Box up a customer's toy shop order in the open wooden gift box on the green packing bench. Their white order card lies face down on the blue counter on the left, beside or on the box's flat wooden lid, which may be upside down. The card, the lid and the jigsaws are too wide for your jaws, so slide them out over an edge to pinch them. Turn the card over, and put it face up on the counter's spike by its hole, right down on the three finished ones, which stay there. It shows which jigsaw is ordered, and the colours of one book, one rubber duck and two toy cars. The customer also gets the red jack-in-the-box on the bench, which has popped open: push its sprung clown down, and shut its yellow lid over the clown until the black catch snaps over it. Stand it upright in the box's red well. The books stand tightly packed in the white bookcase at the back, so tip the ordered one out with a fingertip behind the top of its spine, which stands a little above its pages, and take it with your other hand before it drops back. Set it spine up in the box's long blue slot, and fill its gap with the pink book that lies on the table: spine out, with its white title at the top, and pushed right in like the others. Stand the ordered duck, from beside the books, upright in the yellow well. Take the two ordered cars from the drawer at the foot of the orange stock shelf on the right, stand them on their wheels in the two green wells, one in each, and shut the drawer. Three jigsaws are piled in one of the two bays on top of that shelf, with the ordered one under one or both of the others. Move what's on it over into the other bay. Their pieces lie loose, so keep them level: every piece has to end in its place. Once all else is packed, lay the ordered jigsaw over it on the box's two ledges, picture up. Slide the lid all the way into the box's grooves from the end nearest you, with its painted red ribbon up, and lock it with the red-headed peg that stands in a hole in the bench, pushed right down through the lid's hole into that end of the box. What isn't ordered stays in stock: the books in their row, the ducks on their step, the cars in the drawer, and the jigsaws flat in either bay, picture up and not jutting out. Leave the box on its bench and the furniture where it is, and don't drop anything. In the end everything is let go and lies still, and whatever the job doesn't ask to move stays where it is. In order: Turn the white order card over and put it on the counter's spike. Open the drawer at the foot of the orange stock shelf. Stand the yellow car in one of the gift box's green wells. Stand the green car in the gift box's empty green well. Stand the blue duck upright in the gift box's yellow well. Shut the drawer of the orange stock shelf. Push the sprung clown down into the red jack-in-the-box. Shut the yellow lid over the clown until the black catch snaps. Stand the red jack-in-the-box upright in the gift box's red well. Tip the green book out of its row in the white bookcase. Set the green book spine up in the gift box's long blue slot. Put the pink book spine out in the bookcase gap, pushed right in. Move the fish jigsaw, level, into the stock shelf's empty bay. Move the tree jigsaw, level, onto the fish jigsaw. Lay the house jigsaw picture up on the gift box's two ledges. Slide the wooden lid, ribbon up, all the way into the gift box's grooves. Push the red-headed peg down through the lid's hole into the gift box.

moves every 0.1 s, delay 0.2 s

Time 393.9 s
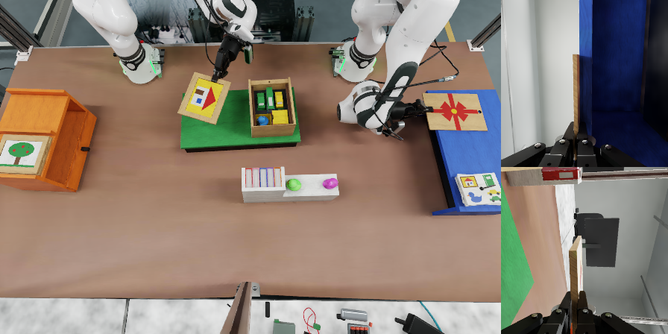C571 R464698404465510407500401489009e404614501 L676718384600500502500600500005e620606420

R543493509497490499491
R546494508498489499491
R551495509498489498491
R543493506498491498491e507513510
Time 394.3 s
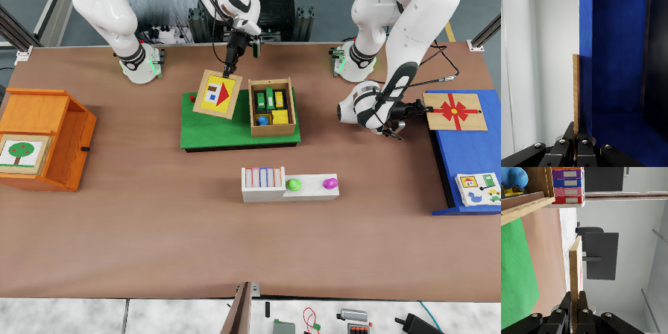C571 R475699410473510404501401489009e406617504 L676718384600500502500600500005e620606420

R545493506498491498491e509516511
R547494507498491498491
R551495509498491498491
R542494507498493497491
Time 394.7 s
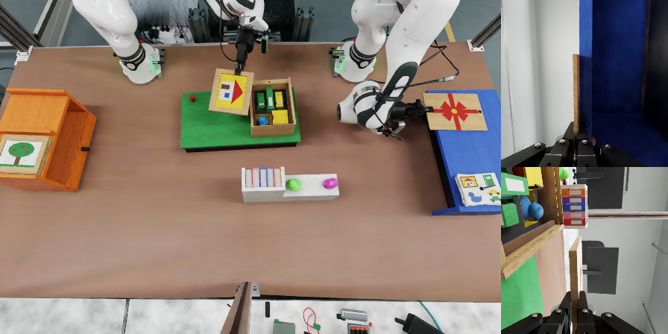C571 R486701414482510402502401489009e408622507 L676718384600500502500600500005e620606420

R544495508499493497491
R546496508500493497491
R551496510500493497491
R542494507500495497491
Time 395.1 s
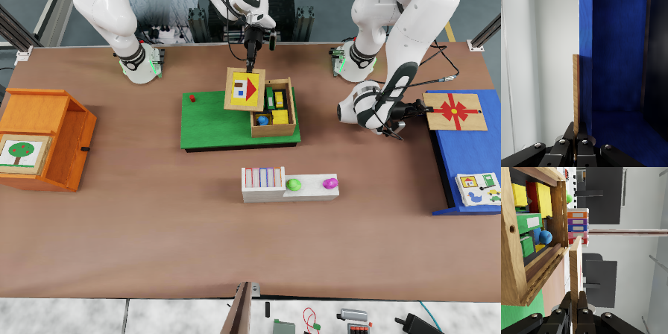C571 R497703418490509401503401491009e411627510 L676718384600500502500600500005e620606420

R540494507500495496491
R537495506500495496491
R536494506500495496491
R533493505500496496491
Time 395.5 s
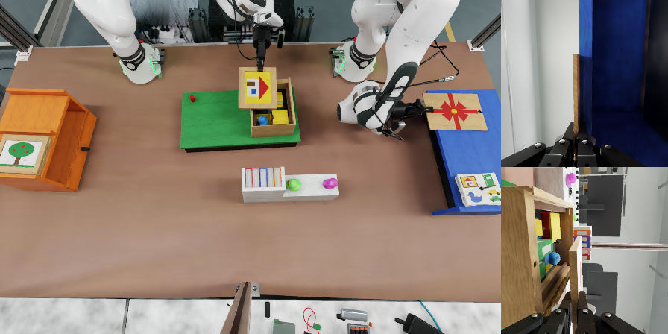C571 R508706422496509401504401491009e415632511 L676718384600500502500600500005e620606420

R529491504500497496491
R523492501501498496491
R518492499501499496491
R514492498501499496491e502505502
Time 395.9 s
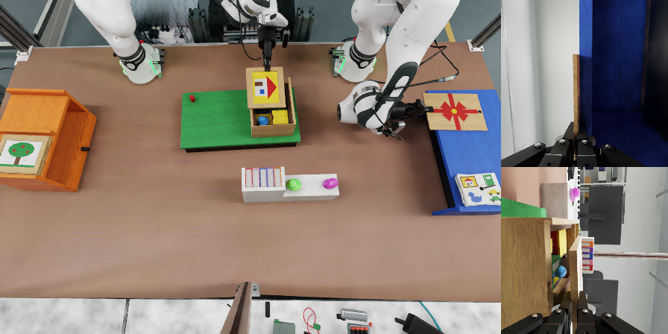C571 R515709424499509400505401491009e418637512 L676718384600500502500600500005e620606420

R512492498501499496491e501504502
R511491498500499496491
R511492498501499495491
R511491498501499495491
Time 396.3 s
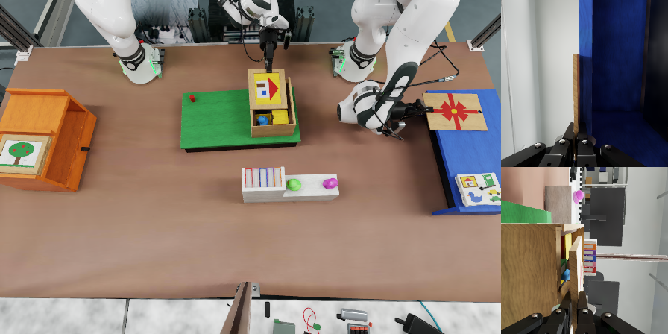C571 R516712425500509400506401491009e420640512 L676718384600500502500600500005e620606420

R511489498502499495491
R511487498502499494491
R511486498502499494491
R511485498502499494491
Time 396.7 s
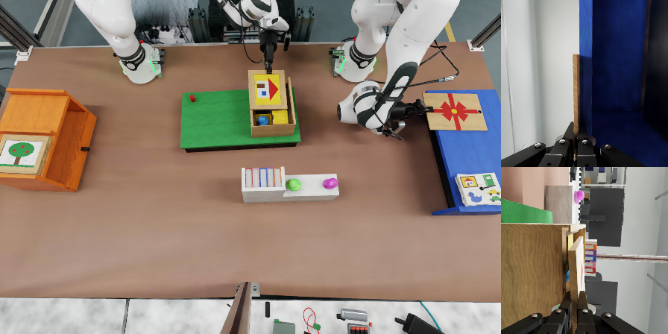C571 R516714425500508400506400492009e420641513 L676718384600500502500600500005e620606420

R511485498502499494491
R509486498502499495491
R505488498501500496491
R500491499
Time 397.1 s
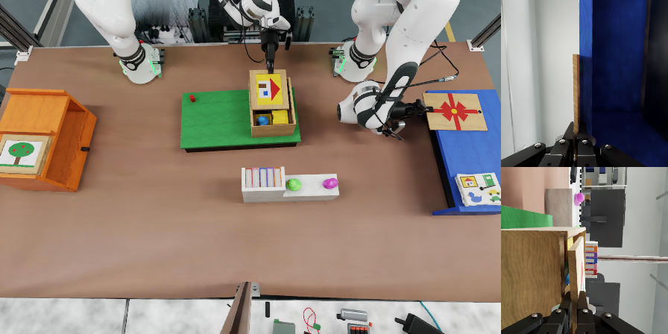C571 R518713424501509400504401491009e420641513 L676718384600500502500600500005e620606420

R497495500
R496498501
R495498501
R495498501
